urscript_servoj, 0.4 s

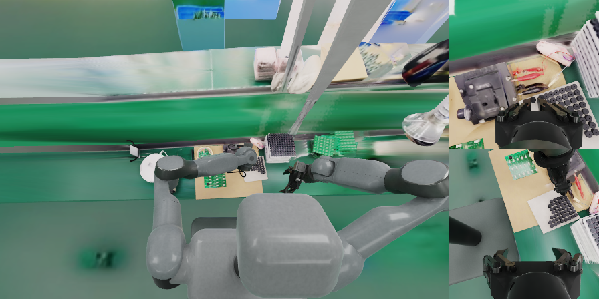R joints 70 40 -143 117 69 -13 -18, 356 -218 146, 8 33 -94, 97 -24 0, 89. L joints -3 -79 71 -72 -124 20 -58, 524 -58 21, 37 -7 -93, -16 -99 1, 15. Camera 5 60 1358, 40 0 -92, 0 -100 0
servoj([1.2241, 0.7038, -2.5014, 2.0418, 1.1992, -0.2231, -0.3120]) # right
rq_move(0) # right
servoj([-0.0450, -1.3772, 1.2365, -1.2549, -2.1631, 0.3546, -1.0040]) # left
rq_move(212) # left

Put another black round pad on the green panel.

servoj([-0.0436, -1.3745, 1.2342, -1.2549, -2.1605, 0.3567, -1.0046]) # left
rq_move(232) # left
